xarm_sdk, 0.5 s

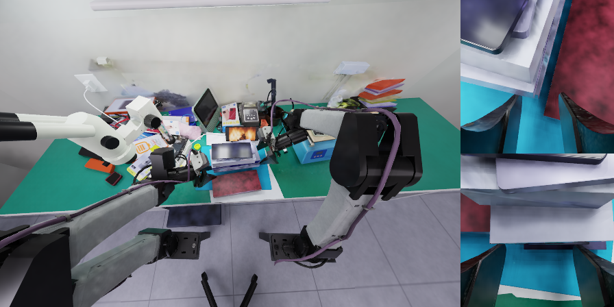R 337 -111 50, -14 83 -53, 99 16 1, 67. L 257 93 56, 38 -84 -39, -91 -41 -1, 38. Camera 56 2 562, 50 3 -87, 1 -100 -3
right.set_servo_cartesian([337.4, -111.2, 50.4, 179.4, -57.7, 99.9])
right.set_gripper_position(657)
left.set_servo_cartesian([257.0, 92.6, 55.5, -178.4, -67.2, -67.3])
left.set_gripper_position(367)

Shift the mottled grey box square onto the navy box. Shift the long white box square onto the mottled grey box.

right.set_servo_cartesian([338.9, -79.1, 82.9, 186.8, -64.8, 94.0])
right.set_gripper_position(649)
left.set_servo_cartesian([282.9, 71.1, 92.0, -161.5, -71.9, -88.4])
left.set_gripper_position(363)
